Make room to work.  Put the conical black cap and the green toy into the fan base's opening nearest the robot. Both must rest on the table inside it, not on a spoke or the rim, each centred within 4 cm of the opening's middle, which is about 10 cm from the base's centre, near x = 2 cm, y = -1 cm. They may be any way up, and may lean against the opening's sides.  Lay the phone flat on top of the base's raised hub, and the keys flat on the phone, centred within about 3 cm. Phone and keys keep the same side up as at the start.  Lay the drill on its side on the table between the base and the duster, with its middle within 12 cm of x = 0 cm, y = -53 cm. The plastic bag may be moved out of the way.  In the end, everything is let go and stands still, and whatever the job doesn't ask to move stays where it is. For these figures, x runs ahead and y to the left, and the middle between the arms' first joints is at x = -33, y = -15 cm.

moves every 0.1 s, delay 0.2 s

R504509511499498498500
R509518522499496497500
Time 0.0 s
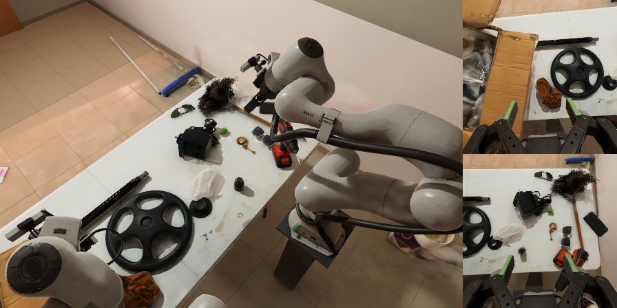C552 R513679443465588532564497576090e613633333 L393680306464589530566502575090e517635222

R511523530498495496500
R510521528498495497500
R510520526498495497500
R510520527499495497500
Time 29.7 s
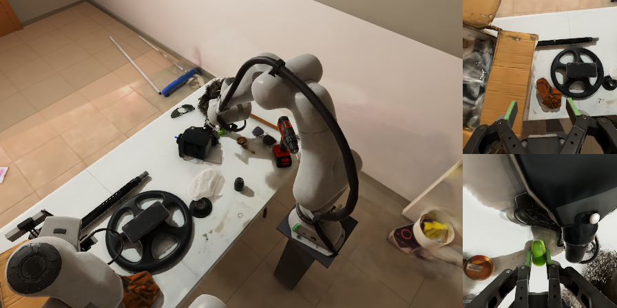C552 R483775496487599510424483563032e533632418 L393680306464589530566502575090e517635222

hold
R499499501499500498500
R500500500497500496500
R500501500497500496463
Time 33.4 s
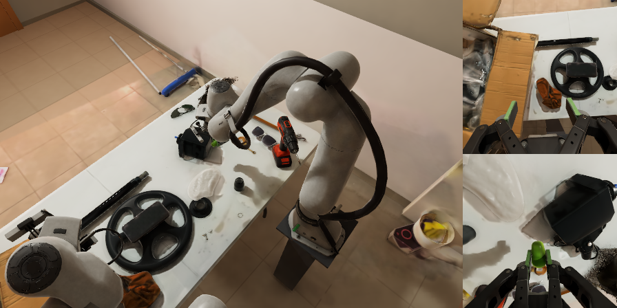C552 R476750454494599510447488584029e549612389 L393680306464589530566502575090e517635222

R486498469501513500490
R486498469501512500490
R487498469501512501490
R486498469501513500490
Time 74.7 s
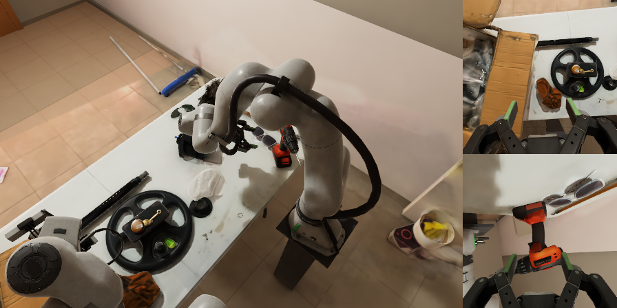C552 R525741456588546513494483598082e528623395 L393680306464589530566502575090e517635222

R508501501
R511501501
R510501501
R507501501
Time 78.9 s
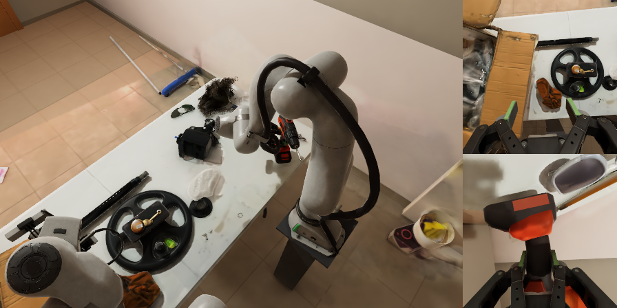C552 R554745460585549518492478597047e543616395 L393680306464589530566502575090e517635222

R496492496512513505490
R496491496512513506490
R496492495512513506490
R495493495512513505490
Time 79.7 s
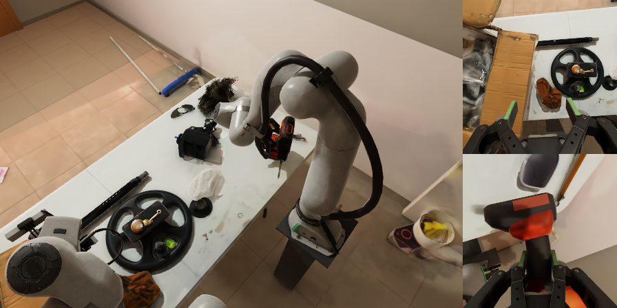C552 R549745456579562506536447577047e549613392 L393680306464589530566502575090e517635222

R495496494512513506490
R495497494512512506490
R495497494511512506490
R495496494511512506490
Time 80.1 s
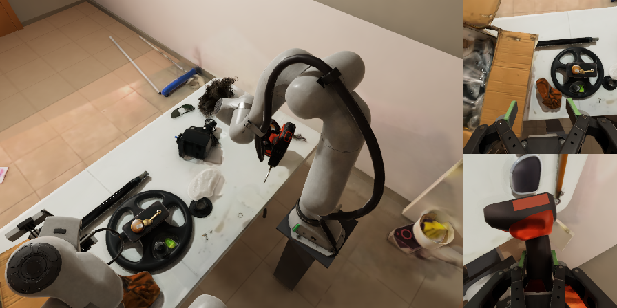C552 R547746454574568504552439560047e552612391 L393680306464589530566502575090e517635222

R495497494512513506490
R494498494512512506490
R495498494512512506490
R495498495512513506490
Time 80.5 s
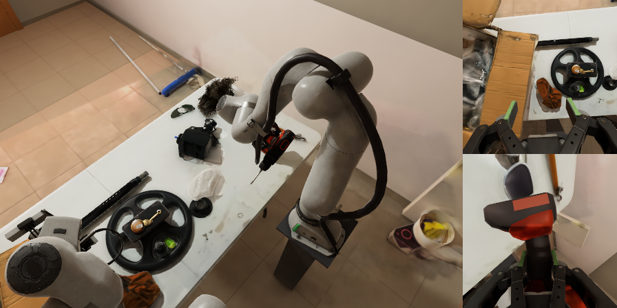C552 R544747452566575504569437534047e556611389 L393680306464589530566502575090e517635222

R495499495512513507490
R495499495512512506490
R494500495512512506490
R494500495513512506490
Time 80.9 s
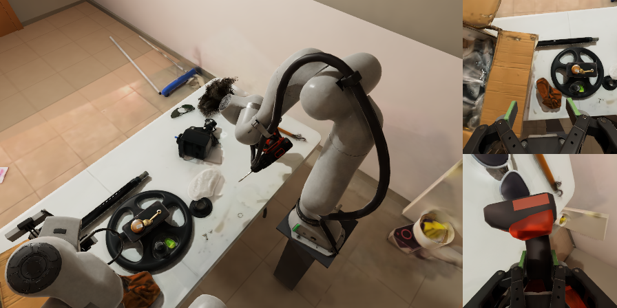C552 R541749450559581505580441509047e560610387 L393680306464589530566502575090e517635222

R492502495513512506490
R492503494513512506490
R491504494512512506490
R490504495513512507490
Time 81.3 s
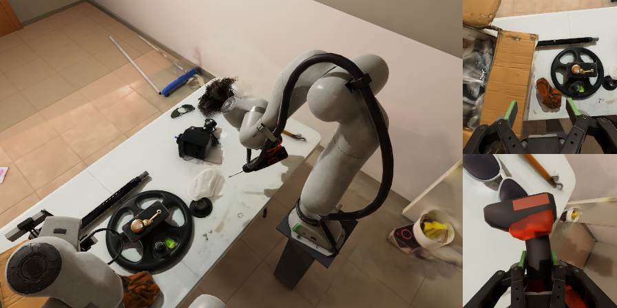C552 R538751448553584509584448486047e562609385 L393680306464589530566502575090e517635222

R491505495513512507490
R492506495513511506490
R492507495513512506490
R491507496513512506490
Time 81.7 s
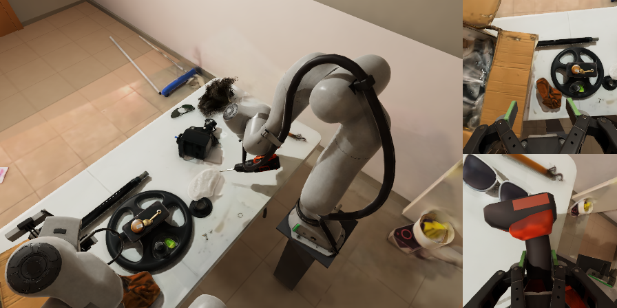C552 R534755445547587516584462462047e563609384 L393680306464589530566502575090e517635222

R491508496513512507490
R492509496513512506490
R495504499508506503490
R495503500507506503490
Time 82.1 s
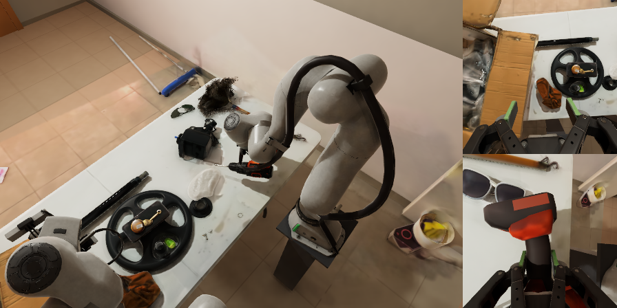C552 R531760443542588523578479441047e561609384 L393680306464589530566502575090e517635222

R494502501509508504490
R494504499509507504490
R497502498505504502490
R497499501504503502490
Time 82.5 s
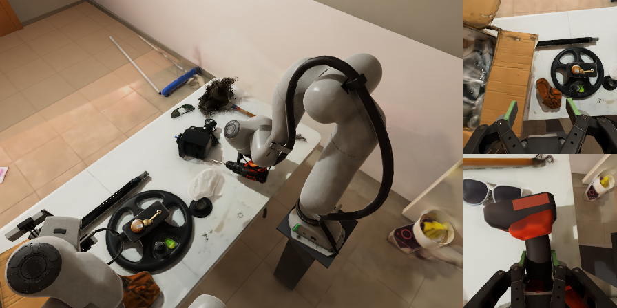C552 R529763442540587528572489432047e559610385 L393680306464589530566502575090e517635222

R496499501506504503490
R495502500507505503490
R495503498507506503490
R496501501505504502490
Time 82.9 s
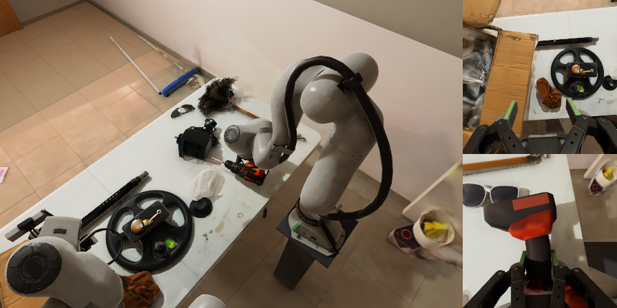C552 R528765441538587531568496427047e557610386 L393680306464589530566502575090e517635222

R496497502503501501490
R498496503
R499496503
R499496503
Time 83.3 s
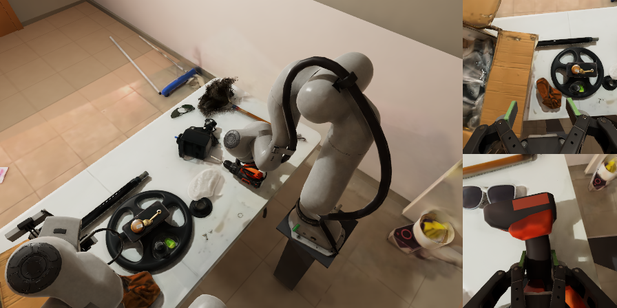C552 R527766440538587533565500424047e555610387 L393680306464589530566502575090e517635222

R499496503
R499496502
R500498500
hold
hold
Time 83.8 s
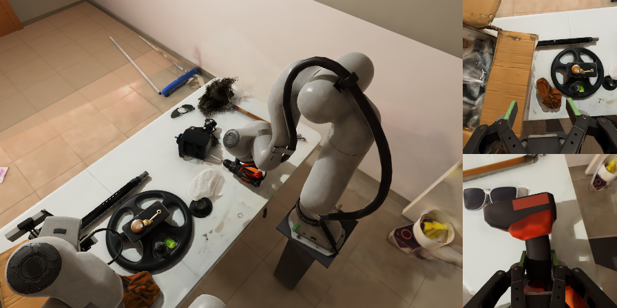C552 R527765441538586533565501424047e556610386 L393680306464589530566502575090e517635222

hold
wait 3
R500504500
R500509500
R499512500
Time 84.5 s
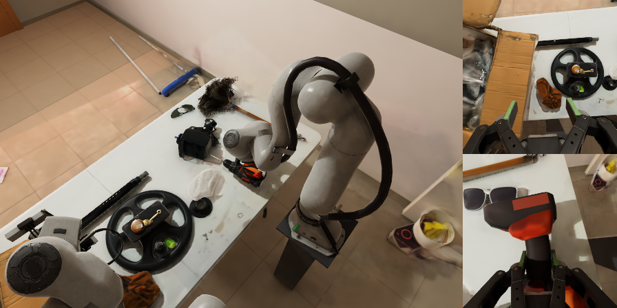C552 R527765441538586534565501424047e555610387 L393680306464589530566502575090e517635222

R499511501
R499507501
R500507500
R500508500
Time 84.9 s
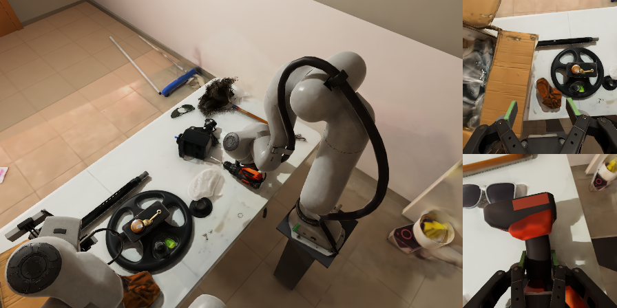C552 R527769441538586534565501424047e551612389 L393680306464589530566502575090e517635222

R499509500
R499506501500500500525
R500503500500500500525
R500501500500500500525
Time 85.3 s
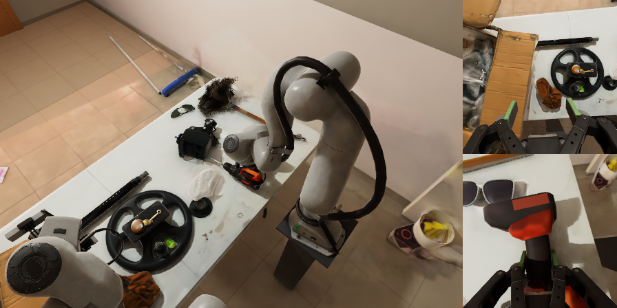C552 R527771441538586534565501424050e549612391 L393680306464589530566502575090e517635222

R501502498500500500519
R502505496499500500509
R502505496
R501504497
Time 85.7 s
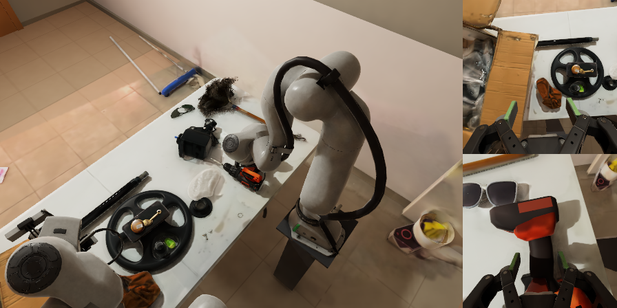C552 R527771442538586535565501424072e549613391 L393680306464589530566502575090e517635222

R501502499
hold
hold
hold
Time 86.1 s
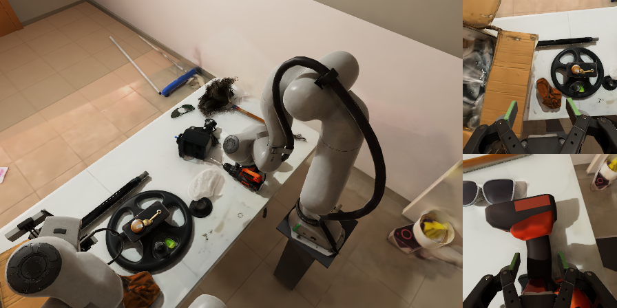C552 R527772441538586534565501424072e550612390 L393680306464589530566502575090e517635222

R492483493
R485466486
R484452483
R490453485
R495455493
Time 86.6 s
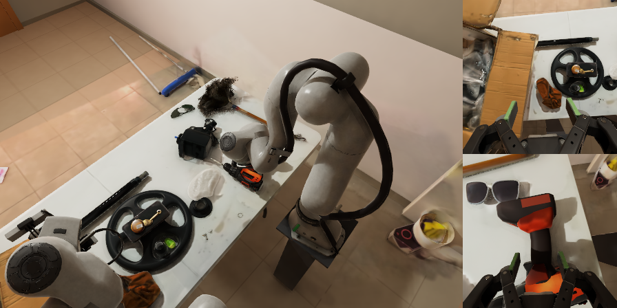C552 R521758437537586535565502424072e561610382 L393680306464589530566502575090e517635222

R498453496
R501451498
R501452497
R501472497
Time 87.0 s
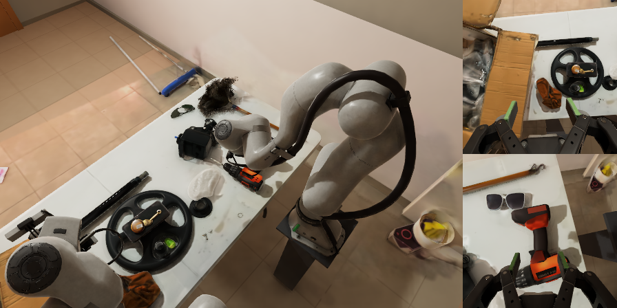C552 R520739436537586535565502424072e577609372 L393680306464589530566502575090e517635222

R501492498
R501505499
hold
R500498501
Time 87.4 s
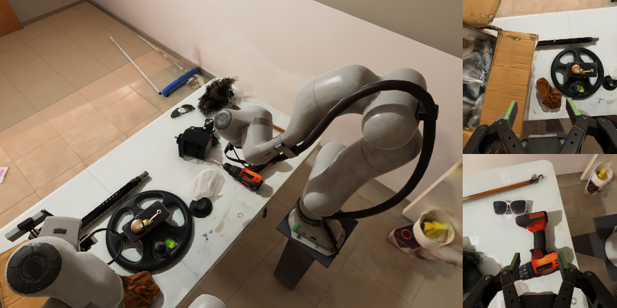C552 R520734435538586534565501424072e584609369 L393680306464589530566502575090e517635222

hold
hold
hold
hold
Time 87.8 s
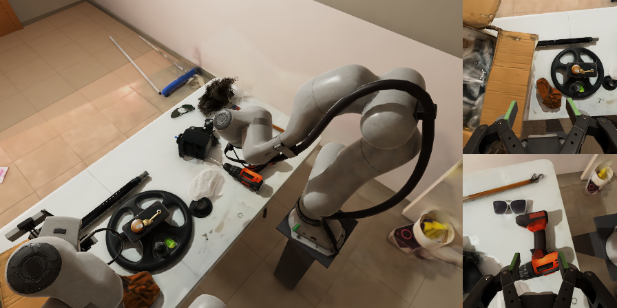C552 R520734435538586534565501424072e583609369 L393680306464589530566502575090e517635222

hold
hold
hold
hold
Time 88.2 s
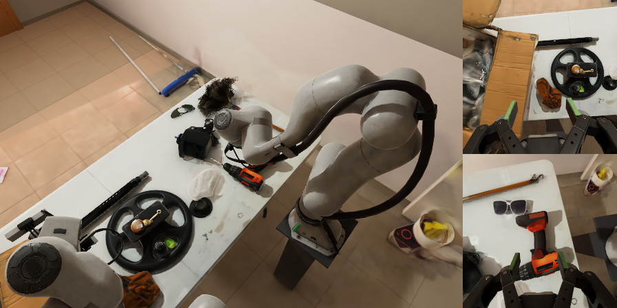C552 R520734435538586534565501424072e583609369 L393680306464589530566502575090e517635222

hold
hold
hold
hold
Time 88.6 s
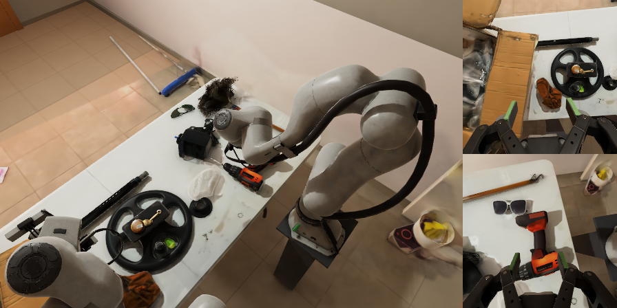C552 R520734435538586534565501424072e583609369 L393680306464589530566502575090e517635222

hold
hold
hold
hold
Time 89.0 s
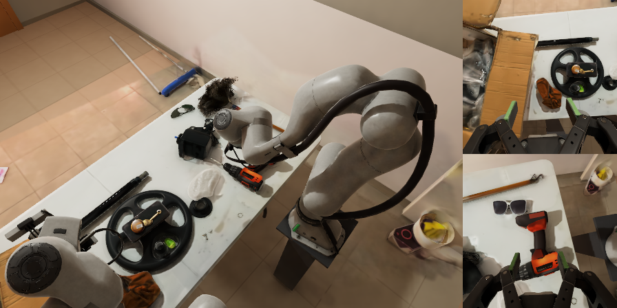C552 R520734435538586534565501424072e583609369 L393680306464589530566502575090e517635222

done
